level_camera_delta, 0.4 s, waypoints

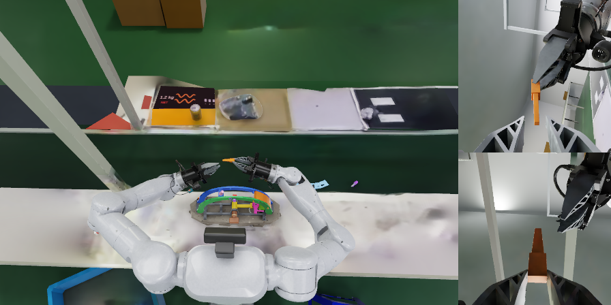R 3 1004 587, -95 -20 24, -24 -3 -97, 13. L -77 1023 583, 92 -26 31, 30 95 -10, 17. Camera 1317, -2 85 53, 100 2 0

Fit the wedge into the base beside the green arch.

R515500495496496485487 L501501499500499500501
